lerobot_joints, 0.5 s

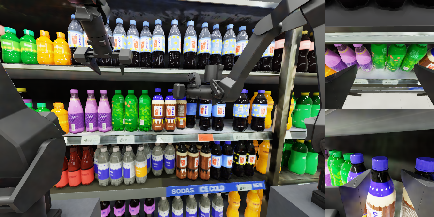R joints 19 99 42 61 -18 1, 432 -42 216, 80 60 6, 60 -80 0, 45. L joints -1 69 73 -44 -1 0, 352 250 287, 77 1 -64, 1 -100 0, 86. Camera -134 77 194, 99 -8 -11, -8 -100 1
{"right_j1.pos": 19.2, "right_j2.pos": 99.2, "right_j3.pos": 41.5, "right_j4.pos": 61.2, "right_j5.pos": -17.6, "right_j6.pos": 1.1, "right_grip.pos": 53, "left_j1.pos": -0.6, "left_j2.pos": 69.3, "left_j3.pos": 73.2, "left_j4.pos": -43.6, "left_j5.pos": -0.8, "left_j6.pos": -0.3, "left_grip.pos": 100}

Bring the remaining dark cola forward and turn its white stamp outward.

{"right_j1.pos": 21.0, "right_j2.pos": 98.4, "right_j3.pos": 40.3, "right_j4.pos": 62.0, "right_j5.pos": 17.0, "right_j6.pos": -0.2, "right_grip.pos": 54, "left_j1.pos": -0.6, "left_j2.pos": 69.3, "left_j3.pos": 73.2, "left_j4.pos": -43.6, "left_j5.pos": -0.8, "left_j6.pos": -0.3, "left_grip.pos": 100}
